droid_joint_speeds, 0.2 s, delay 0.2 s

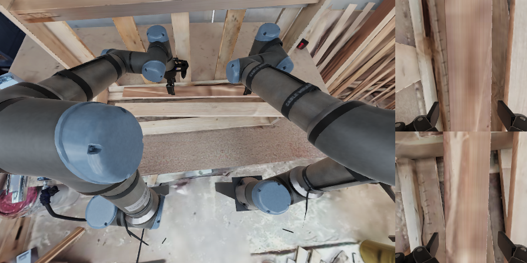R joints -77 -102 -106 -63 87 108, 549 -328 123, -1 -7 -100, -100 8 0, 88. L joints -98 -113 -96 -61 87 86, 582 70 99, 0 -6 -100, -100 8 0, 87. Camera 73 -19 761, 34 -5 -94, -6 -100 3

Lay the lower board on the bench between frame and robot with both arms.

[-0.01, -0.08, -0.08, 0.16, -0.01, -0.01, 0.01, -0.01, -0.08, -0.07, 0.15, 0.00, -0.01, 0.01]
